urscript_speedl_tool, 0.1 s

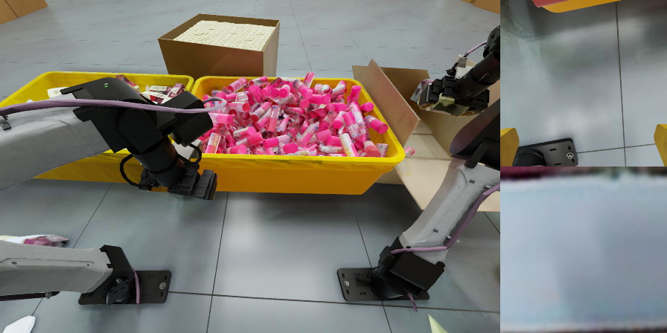R 568 346 513, 12 93 35, 93 2 -36, 77. L -147 383 247, 3 99 17, 99 0 -17, 94. Camera 566, 0 77 64, 100 0 0

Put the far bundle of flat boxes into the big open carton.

speedl(in_tool([-0.003, 0.045, 0.119, 0.06, -0.02, -0.13]), a=5) # right
rq_move(160) # right
speedl(in_tool([0.000, 0.000, 0.000, 0.00, 0.00, 0.00]), a=5) # left
rq_move(1) # left
